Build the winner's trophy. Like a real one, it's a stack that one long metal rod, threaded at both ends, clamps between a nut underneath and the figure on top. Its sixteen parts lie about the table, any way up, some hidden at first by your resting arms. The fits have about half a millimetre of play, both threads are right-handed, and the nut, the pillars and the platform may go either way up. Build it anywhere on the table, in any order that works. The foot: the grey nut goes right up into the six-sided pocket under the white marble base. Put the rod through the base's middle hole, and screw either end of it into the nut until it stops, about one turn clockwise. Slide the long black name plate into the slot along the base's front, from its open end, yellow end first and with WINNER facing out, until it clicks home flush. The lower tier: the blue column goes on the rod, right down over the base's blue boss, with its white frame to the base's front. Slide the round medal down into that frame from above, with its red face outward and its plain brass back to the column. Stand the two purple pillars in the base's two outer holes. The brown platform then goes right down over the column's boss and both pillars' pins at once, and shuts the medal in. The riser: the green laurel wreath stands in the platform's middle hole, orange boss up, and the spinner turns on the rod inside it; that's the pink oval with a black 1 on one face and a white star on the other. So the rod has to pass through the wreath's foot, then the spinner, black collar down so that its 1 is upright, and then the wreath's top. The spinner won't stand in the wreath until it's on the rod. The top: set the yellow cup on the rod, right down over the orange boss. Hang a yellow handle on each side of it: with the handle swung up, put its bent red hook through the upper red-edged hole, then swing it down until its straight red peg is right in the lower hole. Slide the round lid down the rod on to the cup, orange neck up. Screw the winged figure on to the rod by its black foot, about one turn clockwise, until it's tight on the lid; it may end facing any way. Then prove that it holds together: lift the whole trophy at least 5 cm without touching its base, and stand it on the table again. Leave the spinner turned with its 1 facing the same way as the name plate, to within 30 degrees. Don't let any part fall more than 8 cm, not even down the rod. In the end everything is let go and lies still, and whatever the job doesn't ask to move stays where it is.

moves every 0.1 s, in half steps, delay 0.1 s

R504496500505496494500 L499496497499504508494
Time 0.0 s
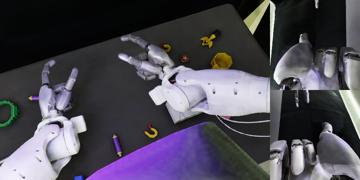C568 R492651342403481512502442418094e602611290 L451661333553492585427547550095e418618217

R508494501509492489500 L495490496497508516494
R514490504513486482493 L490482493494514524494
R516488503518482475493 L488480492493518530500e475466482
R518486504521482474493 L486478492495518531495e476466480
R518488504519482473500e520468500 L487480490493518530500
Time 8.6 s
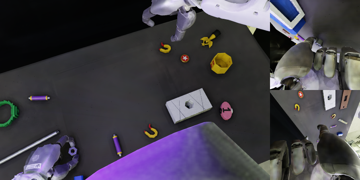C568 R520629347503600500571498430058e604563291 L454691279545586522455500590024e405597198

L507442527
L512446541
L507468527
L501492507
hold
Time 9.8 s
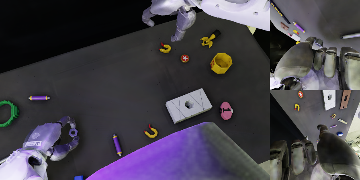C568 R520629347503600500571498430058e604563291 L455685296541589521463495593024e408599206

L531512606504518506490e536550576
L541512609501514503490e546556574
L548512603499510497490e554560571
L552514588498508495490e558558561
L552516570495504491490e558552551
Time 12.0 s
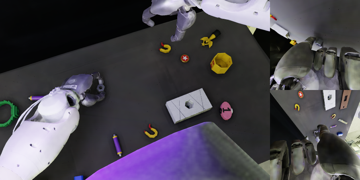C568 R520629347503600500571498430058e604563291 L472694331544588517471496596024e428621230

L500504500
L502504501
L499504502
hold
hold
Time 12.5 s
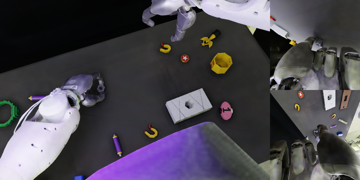C568 R520629347503600500571498430058e604563291 L472694331544588517471496596024e429621230

hold
hold
L500500500500498500514
L500500500500500500506
L500500500500500500506
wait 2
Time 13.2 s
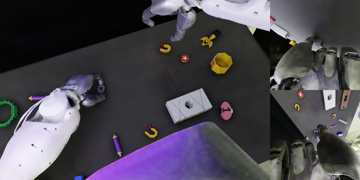C568 R520629347503600500571498430058e604563291 L472695331544588517471496595027e429621230

hold
hold
L500498500
L500498500500500500510
L500498500500500500510
L500500500500500500505
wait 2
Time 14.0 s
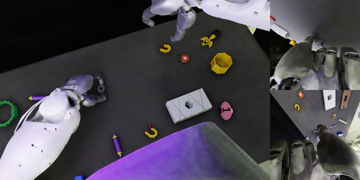C568 R520629347503600500571498430058e604563291 L472694331544588517471496595034e428621229

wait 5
L493484497
L485470493
L480464495
L481462494
L486478496
L494494499
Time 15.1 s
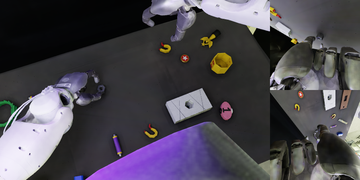C568 R520629347503600500571498430058e604563291 L468686330544588517471496595034e424617227

hold
hold
L475492506506498511500e492490499
L432474520519496531500e479474493
L424466522522496534500e477472492
L460482510510498516500e489486495
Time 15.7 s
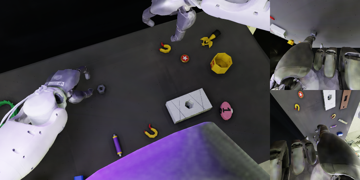C568 R520629347503600500571498430058e604563291 L458682333528592527470482594034e421615226

L492496503
hold
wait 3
R499508497498500504500e502506501
R498528490491500511500e510520502
R500556480481502518500e518540504
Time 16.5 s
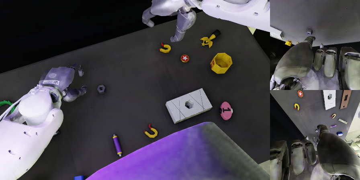C568 R519633345498600495571498430058e606568291 L457682333527592528471480594034e420613225

R505578469471502524500e525558503
R513592462466504531500e535568496
R525602459466510535500e543574487
R539604458467516538500e548576476
R557602458470520537500e553572465
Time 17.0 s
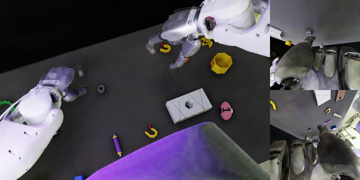C568 R526658335466589469566499425058e616584287 L457682333527592528471480594034e420613226

R571596460474524534500e555564457
R585590462478528529500e553550452
R596582462485528524500e550536448
R600570464490528517500e546524448
R596558467495524511500e539514452
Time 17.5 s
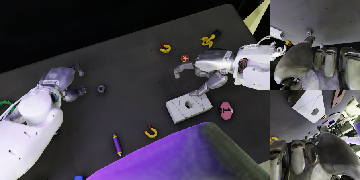C568 R549680325439573469546500411058e627595277 L457682333527592528471480594035e420613226

R585544473498520505500e531506461
R566530480498516504500e522500471
R541516488499510502500e512498483
R516506494e505498494
hold
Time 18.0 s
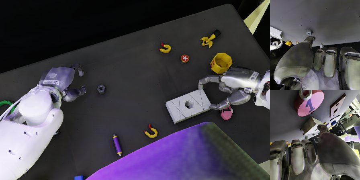C568 R561685321434571474537500407058e632596270 L457682333527592528471480594035e420613226

hold
hold
hold
R494506499500500500530
R488512497500500500530
R491510496500500500516
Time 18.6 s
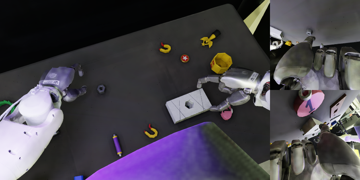C568 R560686321434571474537500407083e632596271 L457682333527592528471480594035e420613226

R493510497
R493512497
R491512496
R494508499
R494506499
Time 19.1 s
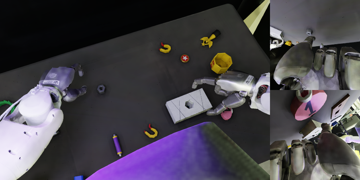C568 R558689320434571474537500407084e631598272 L457682333527592528471480594035e420613226

R495508498
R495508498
R495508498
R495506498
R496506498
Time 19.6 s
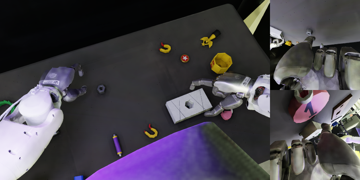C568 R556691319434571474537500407084e630599273 L457682333527592528471480594035e420613226

R496506500
R494504499
R495504498
R495506498
R496506498
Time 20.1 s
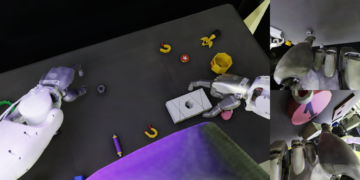C568 R555692319434571474537500407084e629600274 L457682333527592528471480594035e420613226

R496506498
R496506498
R496506498
R496506498
R495504498
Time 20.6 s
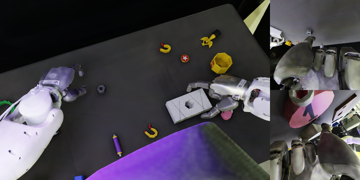C568 R554693318434571474537500407084e628601274 L457682333527592528471480594035e420613226

R496502498
R498502499502498501460
R500502500502498501460
R500500500500500500460
R500500500498500499460
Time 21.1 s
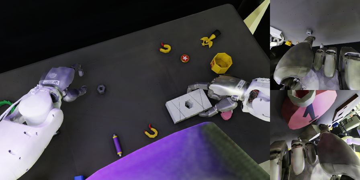C568 R553693318434571474537501407068e628601275 L457682333527592528471480594035e420613226

R500500500500500500460
hold
hold
hold
hold
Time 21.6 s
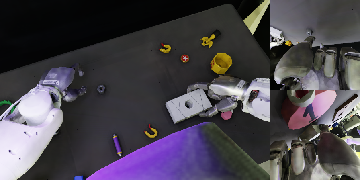C568 R553693318434571474537501407068e629599273 L457682333527592528471480594035e420613226

R500468500
R500436500
R502408505
R502394501
R503398503
R503408503
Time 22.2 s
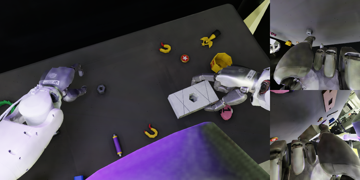C568 R553668318434571474538501407068e636591265 L457682333527592528471480594035e420613226

R501448503
R502486501
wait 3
R497500501e499500502
R489498504497504503490e498502505
R480496506492508507490e495506511
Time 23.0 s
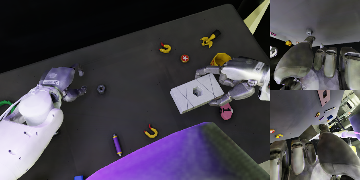C568 R553664318434570474536500407068e638589262 L457682333527592528471480594035e420613226

R468494507489510510490e492508514
R461492509485512513490e489512519
R452492509482514516490e486516520
R445494510477518516490e485520524
R441496508472520518490e482524525
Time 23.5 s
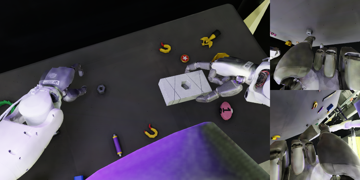C568 R540662321421555474523487404068e634593267 L457682333527592528471480594035e420613226

R436496506469522521490e479528526
R435500503463524523490e478534525
R433504498457524522490e477538522
R430508495451524521490e473542521
R430510490448524522490e472546518
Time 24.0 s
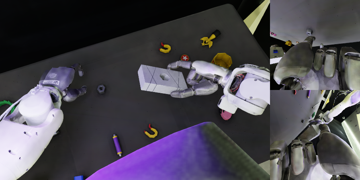C568 R524663321407530477508456410068e629601272 L457682333527592528471480594035e420613226

R431516482444524521490e472550514
R434518476438524520490e472552509
R434518470435522521490e470554504
R433518463433520522490e470556498
R437516456429518520490e470556493
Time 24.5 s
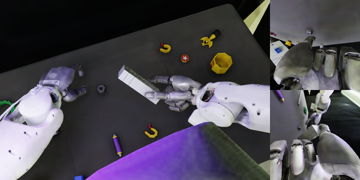C568 R507667315401500490505414448068e622615274 L457682333527592528471480594035e420613226

R441514451429514520490e473554488
R444508450431512521490e473554483
R446504449432510520490e474552479
R449498448432508520490e475548478
R454492451435508521490e477544474
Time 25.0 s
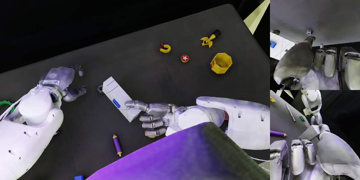C568 R493669302402481508520403510068e615628270 L457682333527592528471480594035e420613226

R459488455440506521490e477540472
R464484457443504520490e480536471
R472482465450504519490e482532472
R476482471457502518490e485528475
R479482477464502517490e486522478
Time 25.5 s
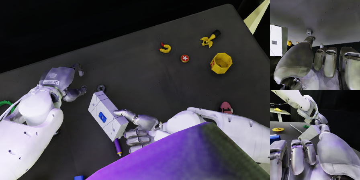C568 R484665292407472525537424554068e610637263 L457682333527592528471480594035e420613226

R485484484470502513490e489518482
R490488489478500510490e492512488
R494492493489500506490e496506494
R497496497e499502497
hold
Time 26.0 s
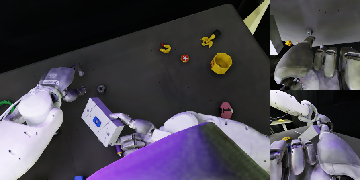C568 R482663289410470530543437565068e608640260 L457682333527592528471480594035e419612225

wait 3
L498488499505506502500e495492498
L495456498517520506500e479472488
L488418488531536510500e462448476
L485398469537550515500e453430463
L489398442538558517500e453424450
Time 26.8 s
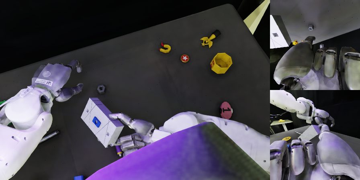C568 R482663289410470530543437565068e608640260 L456664328531586540503457590035e413602219

L493408418536560517500e458428442
L494426407530554516500e466438439
L496448417523544513500e477454445
L496472446514526508500e489474466
L497490479505510502500e495490487
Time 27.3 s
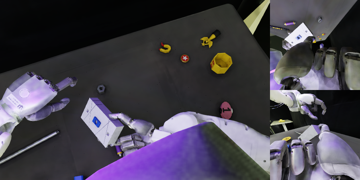C568 R482663289410470530543437565068e608640260 L456650309538581544540442571035e406591209

L499498497
hold
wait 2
L522528477503504499500e499514493
L563576430509512495500e500542480
L573580417508514493500e500548476
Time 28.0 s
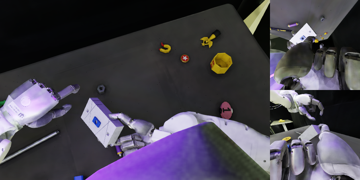C568 R482663289410470530543437565068e608640260 L464659300543578545543438566035e406592206

L539540454502508495500e501524487
L507506490
hold
hold
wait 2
L503506503500500500540
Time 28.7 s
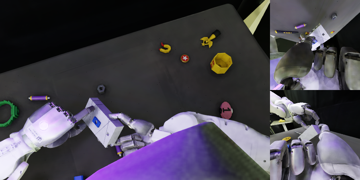C568 R482663289410470530543437565068e608640260 L466662296545577545544437564035e406597204

L504510506500500500540
L506512505501502498529
L506514505501502498512
L506514505500502500506
L505512504
